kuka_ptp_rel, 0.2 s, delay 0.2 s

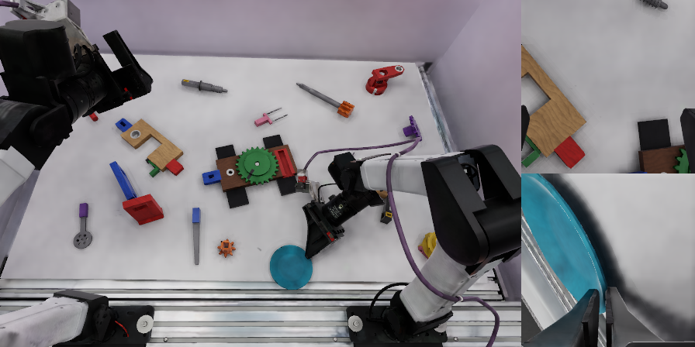R joints 17 108 48 -46 -50 -21, 150 -132 16, -39 68 -62, 32 -53 -79, 5. L joints -10 75 71 -23 -7 -26, 399 242 281, 89 -3 -46, 14 -93 34, 87. Camera -2 3 704, 46 -3 -89, 0 -100 3

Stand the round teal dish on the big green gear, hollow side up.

R: PTP_REL {A1 -0.23, A2 -2.57, A3 1.75, A4 -4.35, A5 0.05, A6 -0.34}
R: GRIP(0.0)
